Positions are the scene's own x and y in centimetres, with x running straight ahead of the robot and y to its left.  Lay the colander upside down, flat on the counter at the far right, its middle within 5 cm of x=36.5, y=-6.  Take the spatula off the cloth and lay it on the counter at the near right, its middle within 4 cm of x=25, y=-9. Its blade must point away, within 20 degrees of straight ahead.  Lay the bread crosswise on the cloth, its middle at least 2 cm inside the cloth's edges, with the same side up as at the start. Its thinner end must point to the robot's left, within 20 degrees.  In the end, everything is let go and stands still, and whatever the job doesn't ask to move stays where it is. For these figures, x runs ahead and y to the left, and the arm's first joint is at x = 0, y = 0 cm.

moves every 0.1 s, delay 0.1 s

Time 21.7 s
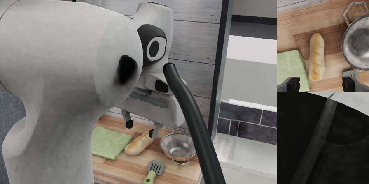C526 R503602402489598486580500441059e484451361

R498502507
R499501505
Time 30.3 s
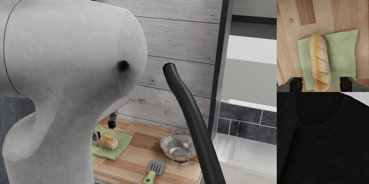C526 R482604406512598487557504582052e479453366

R536495482501526500500
R538495482502527499500
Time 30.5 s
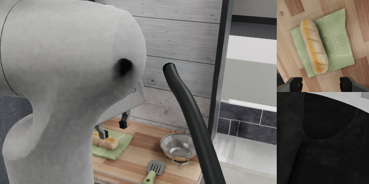C526 R489603402509598485572504570052e480451362

R537495482502528499500
R536495482501528499500
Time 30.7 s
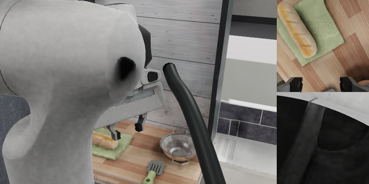C526 R498602399507599485585502553052e483450359

R537496482501527499500
R538498480501527498500
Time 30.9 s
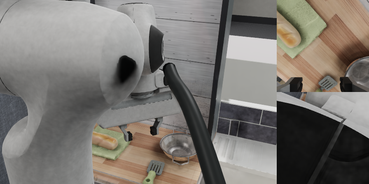C526 R505601395504599485594501533052e485450356

R539503478501527498500
R539507477502525499500
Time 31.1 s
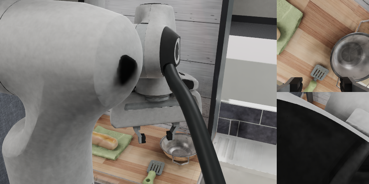C526 R514601390502599485599499513052e487450355

R529508483501518499500
R520507490501511499500
